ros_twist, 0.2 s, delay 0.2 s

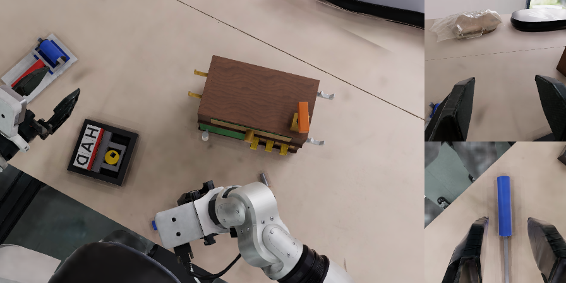R 154 25 58, -31 43 -85, 67 73 13, 37. L 225 280 140, 97 -9 -20, -9 -100 1, 54. Camera 146 -27 832, 17 10 -98, 50 -87 0

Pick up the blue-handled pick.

right_twist: {linear: {x: -0.020, y: 0.025, z: -0.014}, angular: {x: -0.05, y: 0.06, z: 0.03}}
right_gripper: {position: 0.036}
left_twist: {linear: {x: 0.000, y: 0.000, z: 0.000}, angular: {x: 0.00, y: 0.00, z: 0.00}}
left_gripper: {position: 0.054}
